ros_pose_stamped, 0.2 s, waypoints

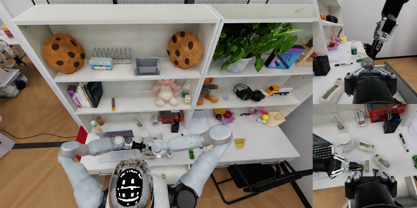R 362 -112 195, 36 0 -93, -11 -99 -5, 35. L 382 -90 158, -12 -96 -26, -99 12 0, 4. Camera -108 -64 1288, 65 -4 -75, -4 -100 2
right_pose: {position: {x: 0.3620, y: -0.1119, z: 0.1951}, orientation: {x: -0.982, y: 0.059, z: -0.181, w: 0.013}}
right_gripper: {position: 0.0347}
left_pose: {position: {x: 0.3824, y: -0.0904, z: 0.1581}, orientation: {x: 0.526, y: -0.595, z: 0.404, w: 0.454}}
left_gripper: {position: 0.0036}

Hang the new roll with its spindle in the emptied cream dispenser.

right_pose: {position: {x: 0.3659, y: -0.1102, z: 0.1877}, orientation: {x: -0.981, y: 0.057, z: -0.183, w: 0.004}}
right_gripper: {position: 0.0345}
left_pose: {position: {x: 0.3823, y: -0.0903, z: 0.1580}, orientation: {x: 0.526, y: -0.595, z: 0.404, w: 0.454}}
left_gripper: {position: 0.0000}
